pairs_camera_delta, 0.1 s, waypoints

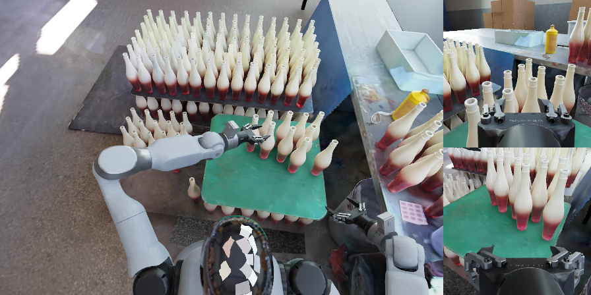R 472 227 1025, -31 -32 90, 93 -31 21, 102. L 193 -72 1104, 79 -21 58, 53 71 -47, 61. Camera 1473, 2 -56 -83

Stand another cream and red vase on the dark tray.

L: position x=+79 y=+15 z=-11 rotation rx=-0.2 ry=+1.2 rz=+0.9 grip=+1
